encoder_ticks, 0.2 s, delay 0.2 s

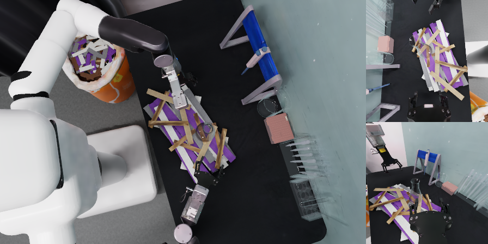R joints 5 48 -25 -109 34 9 20, 449 -89 184, 61 75 -25, 79 -61 8, 69. L joints -53 60 53 -108 5 42 -74, 427 221 169, 24 -23 -94, -97 -5 -23, 69. Camera 347 -67 1154, 4 16 -99, 97 -24 0
2100,2598,1767,806,2436,2155,2277,69,1443,2733,2648,819,2110,2523,1203,69

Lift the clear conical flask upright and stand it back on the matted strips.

2129,2585,1742,801,2451,2182,2318,69,1215,2717,2891,836,2081,2532,1140,69
